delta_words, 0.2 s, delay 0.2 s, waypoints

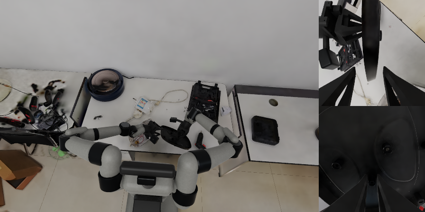R 148 1108 433, -44 72 -54, 26 68 69, 15. L 28 1056 455, 80 58 14, -44 73 -52, 44. Camera 1284, 2 85 52, 100 -2 0

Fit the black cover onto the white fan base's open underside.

R right 0 tipaway 0 close 15 L right 6 down 8 away 2 tipleft 1 close 1
